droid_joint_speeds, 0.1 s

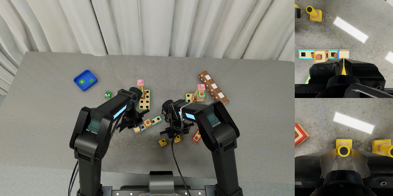R joints 27 131 72 -47 -2 12, 268 -105 18, -26 -7 -96, -26 97 0, 31. L joints -21 122 75 -50 10 -48, 308 102 85, -17 -10 -98, -47 88 -1, 2. Camera 55 30 936, 43 1 -90, -1 -100 -2

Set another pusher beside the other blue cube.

[-0.03, -0.02, -0.03, 0.03, -0.06, 0.01, 1.00, 0.00, 0.00, 0.00, 0.00, 0.00, 0.00, 0.97]
